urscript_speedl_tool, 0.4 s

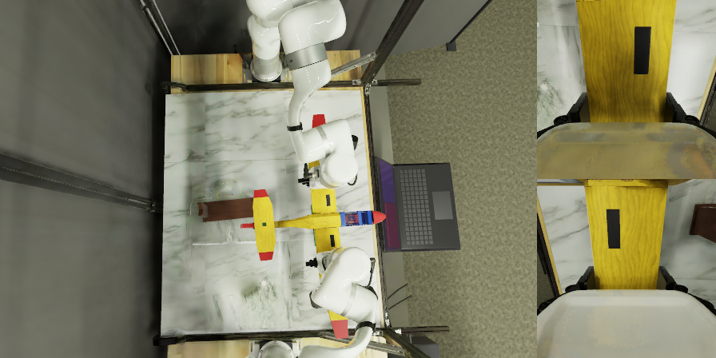R 172 1079 180, -1 100 4, -100 0 -7, 76. L 190 1085 -64, -1 100 -3, 100 1 7, 76. Camera 1284, 0 98 17, 100 0 0

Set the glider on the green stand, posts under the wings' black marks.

speedl(in_tool([0.012, -0.036, 0.022, -0.01, -0.01, 0.01]), a=5) # right
rq_move(153) # right
speedl(in_tool([-0.010, 0.035, 0.023, 0.00, 0.00, 0.00]), a=5) # left
rq_move(155) # left
